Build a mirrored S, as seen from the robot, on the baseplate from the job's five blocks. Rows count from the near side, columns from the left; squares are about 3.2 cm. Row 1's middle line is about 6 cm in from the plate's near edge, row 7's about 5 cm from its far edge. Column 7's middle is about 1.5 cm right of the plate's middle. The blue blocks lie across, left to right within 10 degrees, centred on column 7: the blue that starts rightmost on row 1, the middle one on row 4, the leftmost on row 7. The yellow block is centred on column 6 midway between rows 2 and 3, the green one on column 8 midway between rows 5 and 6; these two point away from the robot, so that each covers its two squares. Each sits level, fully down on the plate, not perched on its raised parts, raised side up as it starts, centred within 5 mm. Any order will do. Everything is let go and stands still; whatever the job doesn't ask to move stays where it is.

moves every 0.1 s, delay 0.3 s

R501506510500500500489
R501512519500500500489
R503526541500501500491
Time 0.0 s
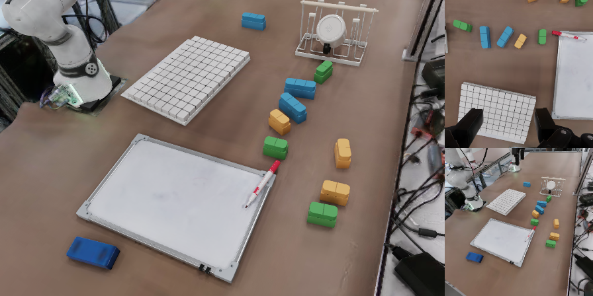C551 R495580428494600507461504408064e389526463

R504536559
R502543574499503498500
R499546580498504497500
R496547581498505497500
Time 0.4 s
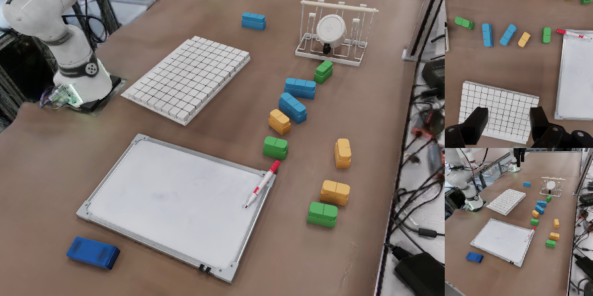C551 R497586436492599507462503407052e388526465

R494547579498505497500
R494547577499505497500
R496547575499505497500
R497547575499506497500
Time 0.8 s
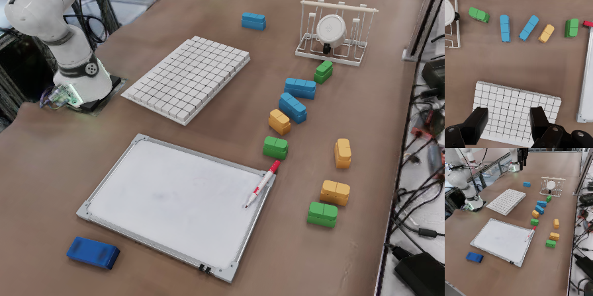C551 R499601461493600505461502408052e386524470

R498547575499506497500
R500547575499506497500
R503548575498505497500
R505549574498505498500
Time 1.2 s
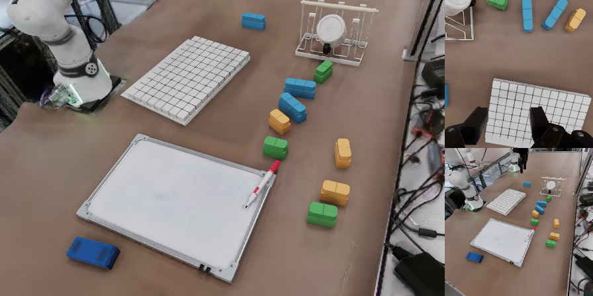C551 R499616485495600504458502409052e385524474

R507550572497505498500
R509551572497505498500
R510551572497505498500
R511551573497505498500
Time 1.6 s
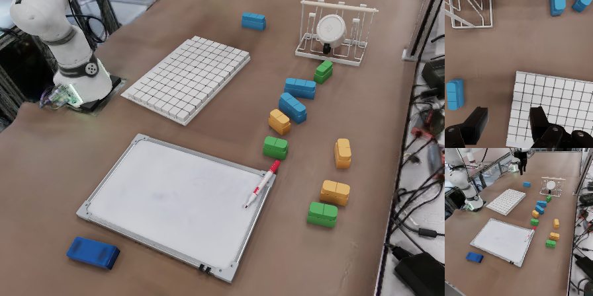C551 R499630510497600504455502411052e390526478

R513549574497505498500
R516549575498504498500
R518549576498504498500
R521550568498504498500
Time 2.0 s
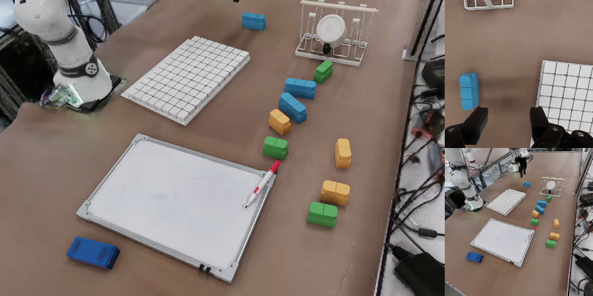C551 R499646533498600502452501412052e400531483

R524551561499503498500
R527545538
R529539517499500498500
R528529501
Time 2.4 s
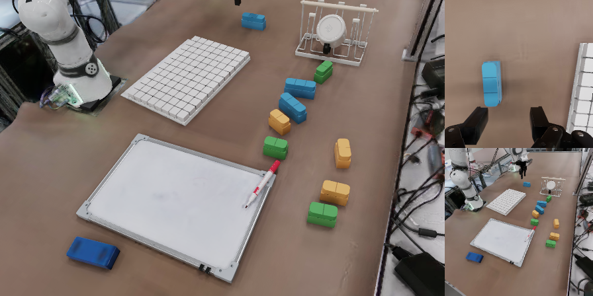C551 R500660554498600501451500413052e411540491

R525520495499499498500
R520512496
R516507498499498498500
R513503499499498498500
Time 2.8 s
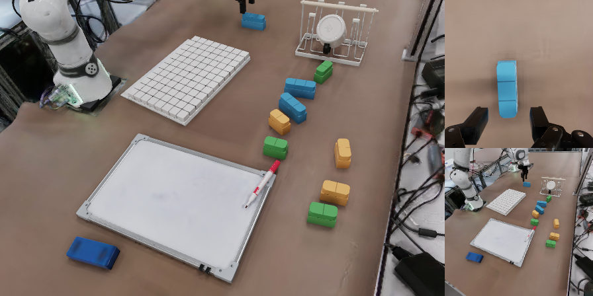C551 R505672558498600501450500413052e419548495

R511501499499498498500
R510500499499498498500
R509500498499498498500
R508500498499498498500
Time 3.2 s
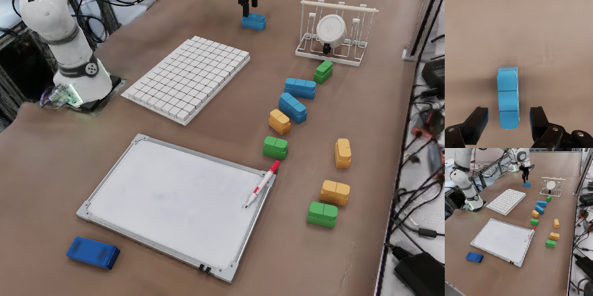C551 R507673558498600501450500413052e421550495

R507501499
R505505499
R504508500
R502507500
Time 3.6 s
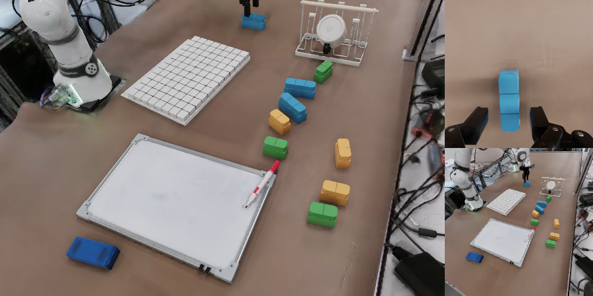C551 R508673557499600500451500413052e421550495

R501505501
hold
hold
hold
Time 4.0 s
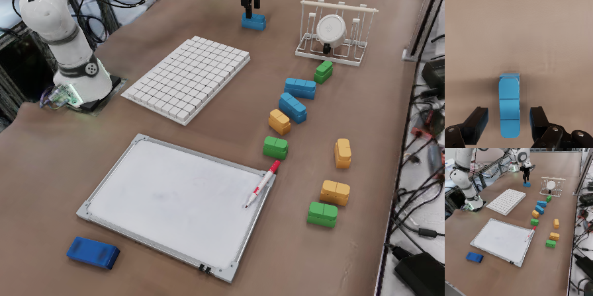C551 R509675557499600500452500413052e422551495

hold
hold
hold
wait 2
R500506500
